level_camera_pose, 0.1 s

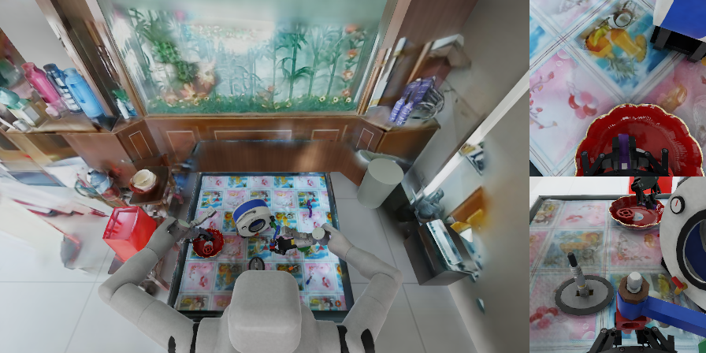R 48 1158 492, -87 49 0, 0 0 100, 16. L -283 1189 576, 34 87 36, 74 -1 -68, 11. Camera 1237, 1 77 64, 100 -1 0
R512790373413549500500500600016 L429797394534587536574499432011

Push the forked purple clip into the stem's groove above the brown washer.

R512790373413549500500500600000 L433783394535587536572500431000
